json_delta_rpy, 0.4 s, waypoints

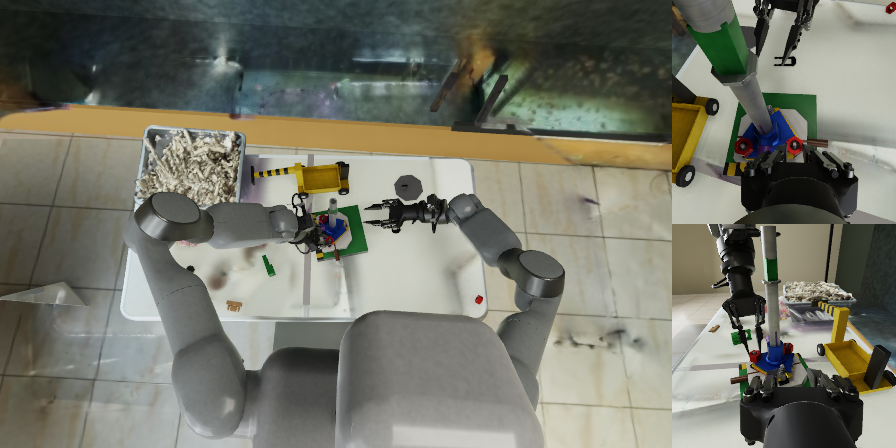R 519 -46 136, 3 90 -43, 100 -3 -1, 44. L 443 73 94, 15 -46 -87, -95 -31 0, 24. Camera 70 47 1388, 32 0 -95, 5 -100 1

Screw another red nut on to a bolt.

{"right": {"position": {"x": 0.6, "y": 0.7, "z": 0.2}, "rotation": {"roll": 0.0, "pitch": -0.1, "yaw": 0.0}, "grip": 0.51}, "left": {"position": {"x": 0.0, "y": 0.0, "z": -0.7}, "rotation": {"roll": -0.1, "pitch": 0.0, "yaw": 4.9}, "grip": 0.00}}
